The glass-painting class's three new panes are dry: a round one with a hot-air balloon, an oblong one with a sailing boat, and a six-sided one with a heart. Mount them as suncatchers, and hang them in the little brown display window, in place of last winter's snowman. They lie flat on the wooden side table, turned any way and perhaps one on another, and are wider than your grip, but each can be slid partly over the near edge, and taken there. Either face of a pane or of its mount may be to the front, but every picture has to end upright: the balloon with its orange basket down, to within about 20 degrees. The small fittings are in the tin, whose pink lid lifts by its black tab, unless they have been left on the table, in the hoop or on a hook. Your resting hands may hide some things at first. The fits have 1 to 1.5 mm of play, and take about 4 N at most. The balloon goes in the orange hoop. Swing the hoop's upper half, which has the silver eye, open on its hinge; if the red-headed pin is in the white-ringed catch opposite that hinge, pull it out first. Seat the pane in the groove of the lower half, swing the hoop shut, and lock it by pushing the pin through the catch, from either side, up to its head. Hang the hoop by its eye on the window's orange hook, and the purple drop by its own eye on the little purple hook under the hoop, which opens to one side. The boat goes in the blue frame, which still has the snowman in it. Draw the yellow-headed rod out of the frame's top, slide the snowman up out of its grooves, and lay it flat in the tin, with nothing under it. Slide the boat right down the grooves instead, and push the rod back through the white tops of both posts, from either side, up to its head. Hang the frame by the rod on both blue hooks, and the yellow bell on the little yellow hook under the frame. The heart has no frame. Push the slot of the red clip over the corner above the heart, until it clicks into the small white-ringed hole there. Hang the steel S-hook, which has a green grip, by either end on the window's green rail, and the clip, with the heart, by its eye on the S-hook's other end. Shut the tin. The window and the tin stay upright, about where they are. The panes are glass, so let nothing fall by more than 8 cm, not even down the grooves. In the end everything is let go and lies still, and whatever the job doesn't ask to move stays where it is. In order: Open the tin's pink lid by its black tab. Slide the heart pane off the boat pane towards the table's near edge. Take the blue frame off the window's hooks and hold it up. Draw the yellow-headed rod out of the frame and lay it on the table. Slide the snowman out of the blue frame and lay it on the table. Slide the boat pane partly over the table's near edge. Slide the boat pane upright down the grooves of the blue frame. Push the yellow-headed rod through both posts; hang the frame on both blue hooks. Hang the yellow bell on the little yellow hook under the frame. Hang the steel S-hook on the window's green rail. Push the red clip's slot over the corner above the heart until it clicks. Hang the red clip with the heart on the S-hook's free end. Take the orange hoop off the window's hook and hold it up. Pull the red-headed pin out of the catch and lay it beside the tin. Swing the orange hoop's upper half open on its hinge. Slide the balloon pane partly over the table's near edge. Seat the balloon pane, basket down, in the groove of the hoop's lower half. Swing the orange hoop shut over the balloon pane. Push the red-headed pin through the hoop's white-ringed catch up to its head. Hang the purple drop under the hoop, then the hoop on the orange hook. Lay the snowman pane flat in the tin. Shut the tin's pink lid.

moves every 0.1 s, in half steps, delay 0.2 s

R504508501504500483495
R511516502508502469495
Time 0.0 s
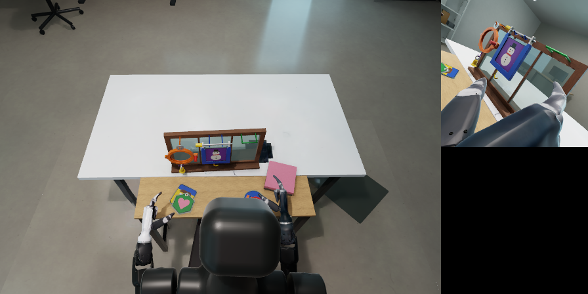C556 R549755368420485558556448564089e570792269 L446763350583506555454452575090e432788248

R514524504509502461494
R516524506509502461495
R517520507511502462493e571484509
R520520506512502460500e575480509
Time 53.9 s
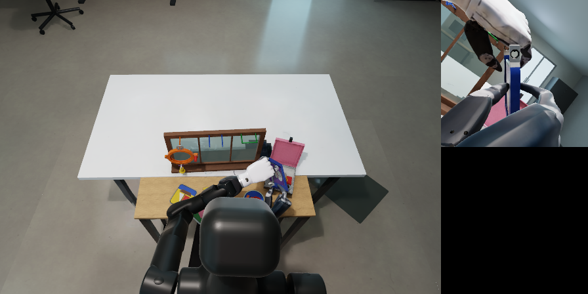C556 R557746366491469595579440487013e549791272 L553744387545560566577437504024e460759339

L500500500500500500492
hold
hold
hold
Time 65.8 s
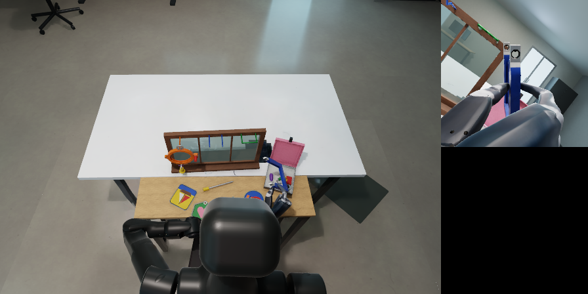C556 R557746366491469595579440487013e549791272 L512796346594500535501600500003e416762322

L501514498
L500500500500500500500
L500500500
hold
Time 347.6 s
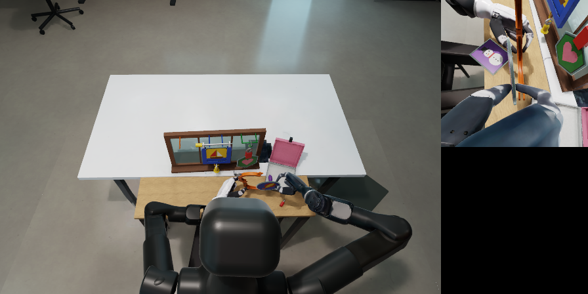C556 R557747370427567514508488599003e633700306 L531772376595530510492489599012e435756338

R496496499
R497496498
hold
hold
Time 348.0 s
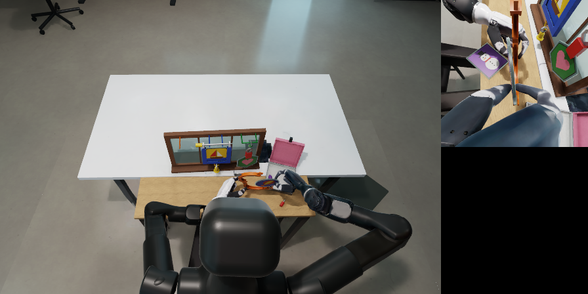C556 R557746370427567514507487599003e632699307 L531772376595530510492490599012e435755338

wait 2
R496512507496508502500
R491524511492516504500
R487524506492510504500
R481524499493504503500e482492527
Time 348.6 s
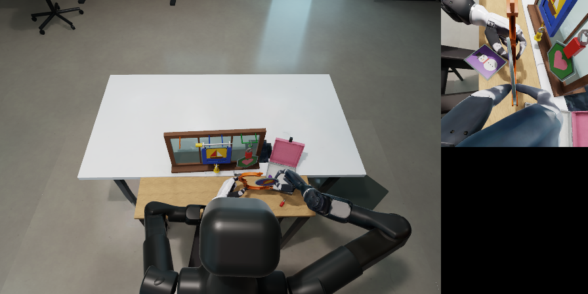C556 R557746372427566519514488598003e631699308 L531772376595530510492490599012e435755338

R487524501493504503500e482484527
R481506507498502503500
R480486513505500503500
R489506505
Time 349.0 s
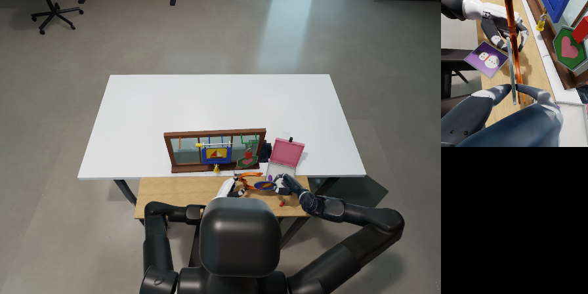C556 R555751371427566518517493598003e629699312 L531772376595530510492490599012e435755338

R493512503e485484519
R493516503e481480521
R484500509
R481486514507498504500
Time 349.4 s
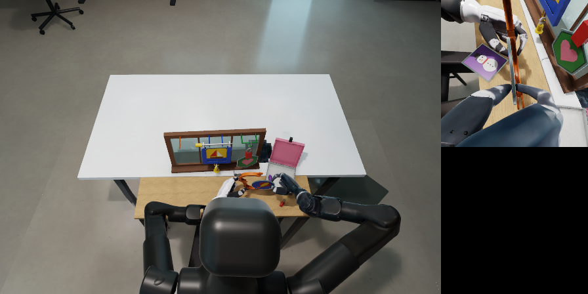C556 R554756370428567516518495598003e627698315 L531772376595530510492490599012e435755338

R492500504
Re493488507
Re494486506
R498492506
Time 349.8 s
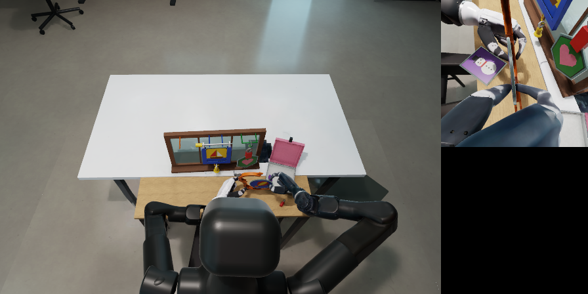C556 R552755371426565517517493598003e625697317 L531772376595530510492490599012e435755338

R497492505
R504506498
R504506498
hold
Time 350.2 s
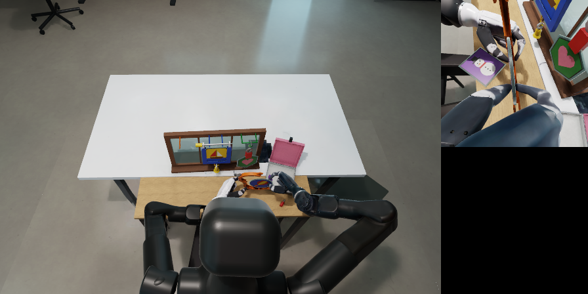C556 R552754372426565518517493598003e625696317 L531772376595530510492490599012e435755338

hold
hold
hold
hold
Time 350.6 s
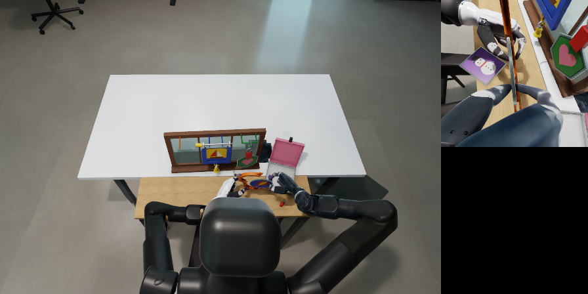C556 R552754372426565518517493598003e625696318 L531772376595530510492490599012e435755338

R497506501501500498500
R494512501504500498500
R491516499507500497500
R493516496e486494517
R496514492e488490511
R491496499
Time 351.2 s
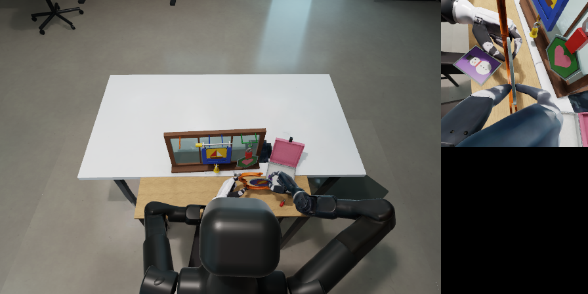C556 R552757373427566521518489598003e624697319 L531772376595530510493490599012e435755338

R493492500 L499496502
R497500498
hold
hold
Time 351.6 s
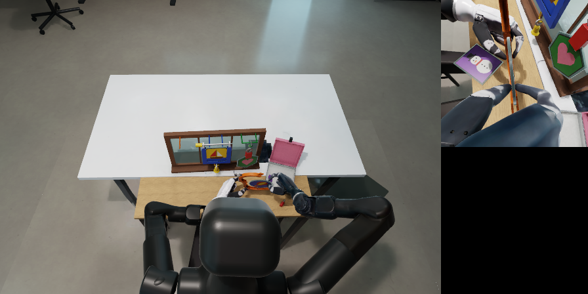C556 R551756373427565521518489598003e623696320 L531773376595530510492490599012e435755338

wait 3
R497504501497496501500
R494508501494494501500
R497510505
R496510507
R495510504e487494513
R493512503e485494516
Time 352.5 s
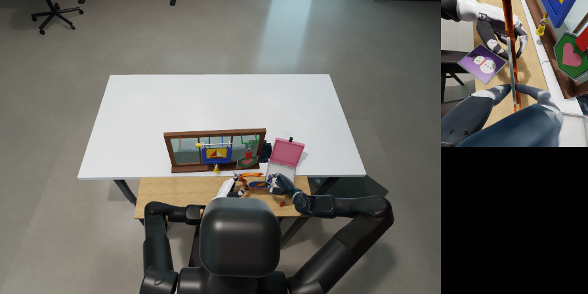C556 R550758373427566517515491598003e622696321 L531773376595530510492490599012e435755338

R491510503
R492510502
R493514500 L504496498
R500500500 L505496496
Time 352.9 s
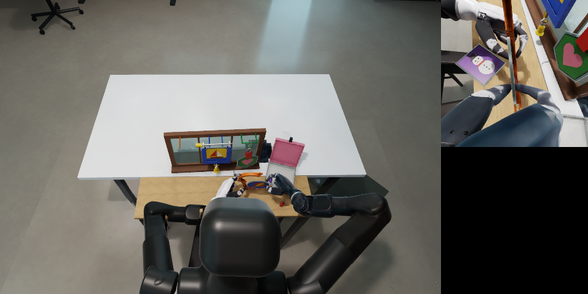C556 R549759373426565518515491598003e620696323 L530773377594531511492490599012e434755338

R500500500 L505496496
L506496494
L505496496
L505496496
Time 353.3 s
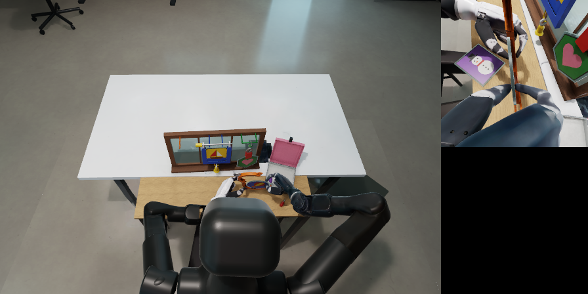C556 R549759374426565518515491598003e620695323 L530773377594531512491490599012e434755337

R504498498 L505496496
R506492499503498499500 L504496498
R508486498 L502498497
R508484498
R507488500
